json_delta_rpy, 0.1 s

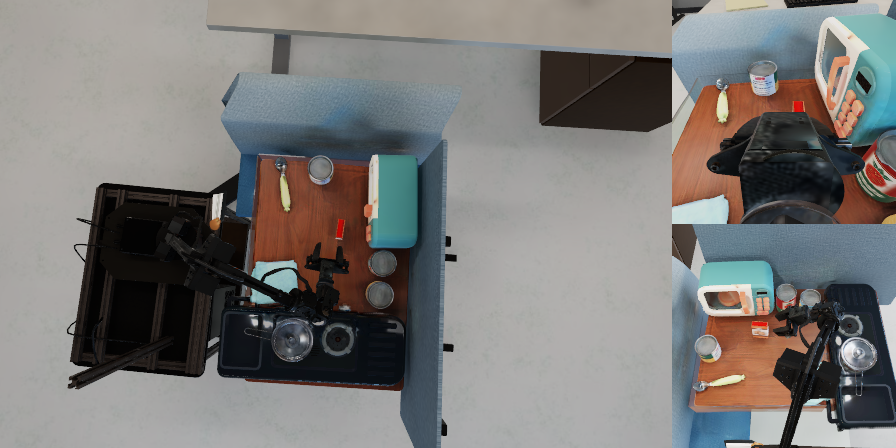R 370 16 114, 0 87 -50, 100 -2 -3, 38. Camera 388 -19 1152, -1 10 -100, 99 11 0

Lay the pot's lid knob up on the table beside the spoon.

{"arm": {"position": {"x": -7.2, "y": -24.6, "z": 1.4}, "rotation": {"roll": -6.7, "pitch": 0.2, "yaw": 0.1}, "grip": 0.77}}
